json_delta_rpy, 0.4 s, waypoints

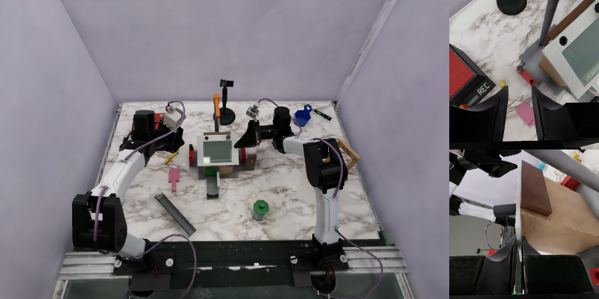R 402 -29 159, -9 100 -3, 44 2 -90, 5. L 405 196 189, 66 -54 -52, -65 -76 -4, 33. Camera -158 45 954, 56 -2 -83, -2 -100 2

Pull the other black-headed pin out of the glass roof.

{"right": {"position": {"x": 0.2, "y": 0.0, "z": -0.1}, "rotation": {"roll": 0.0, "pitch": 0.1, "yaw": -0.1}, "grip": 0.00}, "left": {"position": {"x": -42.8, "y": -78.5, "z": 63.6}, "rotation": {"roll": -11.3, "pitch": -6.5, "yaw": 33.3}, "grip": 0.38}}
